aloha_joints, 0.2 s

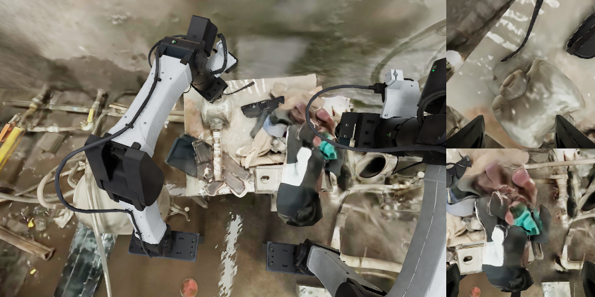R joints -13 76 98 -84 -6 -10, 273 -253 313, 47 1 -88, -2 -100 -2, 98. L joints -13 112 109 -64 2 26, 446 97 191, 36 -13 -92, -61 -78 -13, 55. Camera 44 -1 745, 36 8 -93, 10 -99 -4
[-0.233, 1.954, 1.894, -1.115, 0.043, 0.450, 0.56, -0.226, 1.332, 1.712, -1.469, -0.113, -0.180, 1.00]

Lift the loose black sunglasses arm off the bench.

[-0.267, 2.080, 2.022, -1.121, 0.039, 0.536, 0.48, -0.226, 1.332, 1.712, -1.469, -0.113, -0.180, 1.00]
